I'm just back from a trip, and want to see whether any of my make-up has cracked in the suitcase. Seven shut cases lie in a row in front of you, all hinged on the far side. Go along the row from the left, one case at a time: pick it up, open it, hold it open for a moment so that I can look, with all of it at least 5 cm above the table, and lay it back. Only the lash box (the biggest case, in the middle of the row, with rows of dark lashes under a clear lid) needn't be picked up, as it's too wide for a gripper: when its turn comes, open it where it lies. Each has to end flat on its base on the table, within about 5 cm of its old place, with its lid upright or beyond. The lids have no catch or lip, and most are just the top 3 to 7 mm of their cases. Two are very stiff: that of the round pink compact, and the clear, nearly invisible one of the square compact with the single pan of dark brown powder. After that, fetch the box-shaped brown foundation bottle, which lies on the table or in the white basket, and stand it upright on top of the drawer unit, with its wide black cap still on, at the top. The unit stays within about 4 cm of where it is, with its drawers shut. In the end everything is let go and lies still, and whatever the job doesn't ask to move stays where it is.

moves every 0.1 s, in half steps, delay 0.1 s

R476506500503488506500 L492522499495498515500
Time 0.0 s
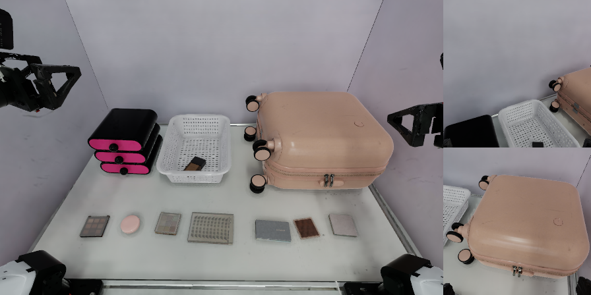C542 R589560339487542590599497516091 L425541352542504591591503458091

R452514501507476513500 L484544498491498529500
R424518502512464521500 L476564496486498544500
R405506497519456528500 L471576493485498552500
R395492498524452536500 L473580489483504554500
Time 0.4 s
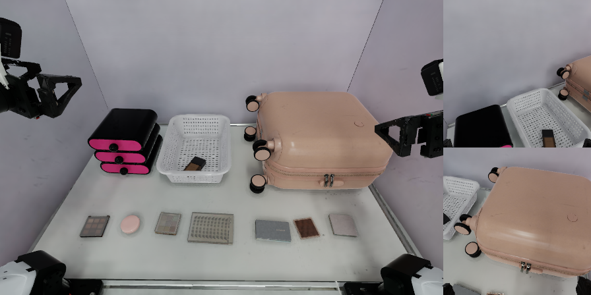C542 R584567339478544587597499525091 L423546353538513591591512460091

R394486501524452538500 L475582486481506556500
R424476502521466532500 L483564490484506542500
R420470500521464534500 L485564487484510542500
R413470497524462536500 L482566486482510542500
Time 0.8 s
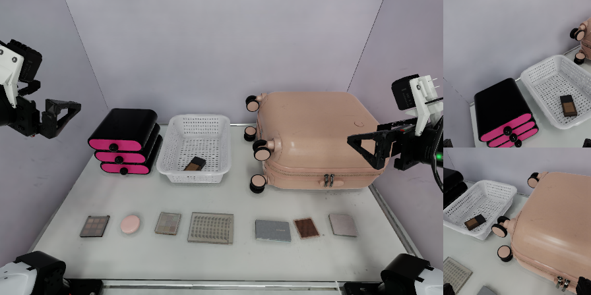C542 R571572339457537582590508544091 L418556352533529590586530459091

R425474495521466530500 L485556489485508534500
R419478492519464530500 L483564490481510536500
R415470494521462534500 L481570490479512536500
R425472493521466530500 L483560492481510532500
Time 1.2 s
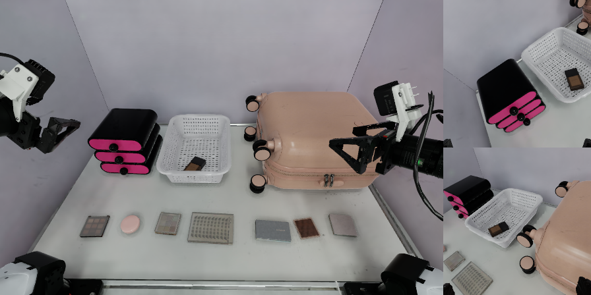C542 R561575340441529576581514557091 L415565351528542586579541454091

R419476492519464530500 L483566492479514532500
R413470491521462532500 L485568489477516534500
R421472490519464530500 L487562489479516528500
R415480492519462530500 L483568488475516531500
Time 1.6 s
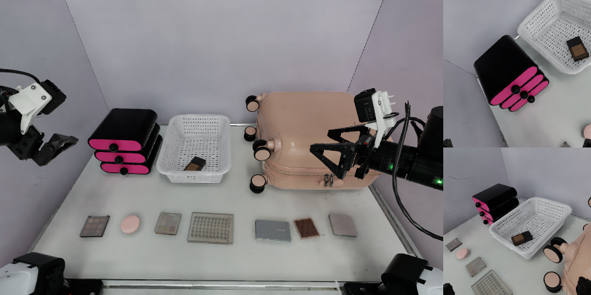C542 R550578340428519566569519570091 L411574351523555581571548448091

R413476491521460532500 L483572488473520529500
R422470486521464530500 L483564488477518526500
R416472484521462530500 L482572486472520525500
R416468482523460532500 L482574486472522523500
